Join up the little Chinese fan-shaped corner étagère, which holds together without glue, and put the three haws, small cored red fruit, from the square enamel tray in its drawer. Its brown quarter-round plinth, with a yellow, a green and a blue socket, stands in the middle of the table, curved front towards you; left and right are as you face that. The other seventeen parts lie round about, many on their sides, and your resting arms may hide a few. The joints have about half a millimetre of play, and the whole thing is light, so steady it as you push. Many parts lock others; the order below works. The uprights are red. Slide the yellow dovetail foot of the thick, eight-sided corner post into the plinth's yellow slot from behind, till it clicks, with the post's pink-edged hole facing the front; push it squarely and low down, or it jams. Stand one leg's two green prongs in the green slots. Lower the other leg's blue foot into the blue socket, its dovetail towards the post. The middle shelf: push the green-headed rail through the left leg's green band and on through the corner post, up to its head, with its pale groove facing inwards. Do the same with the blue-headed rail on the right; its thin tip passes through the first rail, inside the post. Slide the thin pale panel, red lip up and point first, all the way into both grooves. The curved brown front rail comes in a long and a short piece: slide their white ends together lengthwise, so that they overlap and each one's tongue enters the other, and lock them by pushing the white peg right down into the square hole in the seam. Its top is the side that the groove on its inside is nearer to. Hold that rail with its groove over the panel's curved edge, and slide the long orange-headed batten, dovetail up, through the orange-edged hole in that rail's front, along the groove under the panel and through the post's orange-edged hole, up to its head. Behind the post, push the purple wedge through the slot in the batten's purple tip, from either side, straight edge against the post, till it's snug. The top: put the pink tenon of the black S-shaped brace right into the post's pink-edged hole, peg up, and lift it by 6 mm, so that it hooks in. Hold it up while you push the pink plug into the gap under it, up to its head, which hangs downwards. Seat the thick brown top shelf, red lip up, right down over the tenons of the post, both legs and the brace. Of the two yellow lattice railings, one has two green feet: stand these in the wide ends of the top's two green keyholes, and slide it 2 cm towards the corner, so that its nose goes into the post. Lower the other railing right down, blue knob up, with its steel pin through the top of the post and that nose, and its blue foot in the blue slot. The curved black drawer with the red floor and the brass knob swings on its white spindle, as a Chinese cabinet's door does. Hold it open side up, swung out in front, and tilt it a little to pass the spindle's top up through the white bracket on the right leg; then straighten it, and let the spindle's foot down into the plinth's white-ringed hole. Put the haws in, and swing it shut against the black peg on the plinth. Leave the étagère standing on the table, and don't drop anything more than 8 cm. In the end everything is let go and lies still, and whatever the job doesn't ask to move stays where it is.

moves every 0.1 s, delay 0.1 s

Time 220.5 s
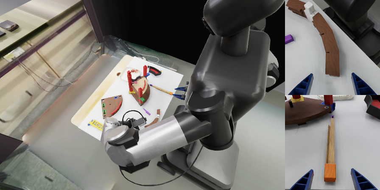C559 R563719384417541538544504590052e652628354 L505718314564573525537499407053e488615266

R487517499488502506481 L516515505500500500493
R490512500492501505490 L515512504500501499495
R493510501 L511510503
R494513503 L510511504
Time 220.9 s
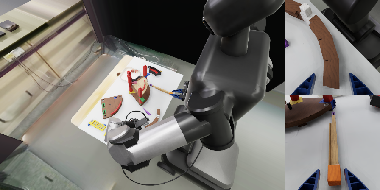C559 R560723384416540536545516588033e650633358 L509722315564573525538499407047e489617267

R495508503e496509511 L509508503
R498502503501500500467e500503509 L504503501500500500460
R500500498501498500467 L501501501500500500460
R500500499500499500481 L501501500500500500468
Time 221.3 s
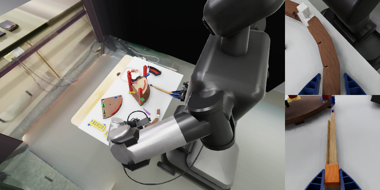C559 R558726385416540536545516588019e648636361 L511724316564573525538499407027e489619268

R501500500500500499482 L501501500500500500480
R500500500500500500482 L501501500500500500479
L501501500500500500479
R501495501
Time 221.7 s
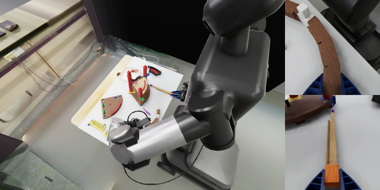C559 R558726385416540536545516588019e649635361 L511724316564573525538499407022e489619268

R501490500
R501489500
R501493500
R501494500
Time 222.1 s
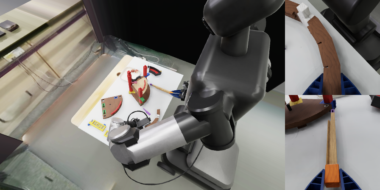C559 R558723385416540536545516588019e650634360 L511724316564573525538499407022e489619268

R501494500
R501493500e507496506
R501494500e507496507
R499493499
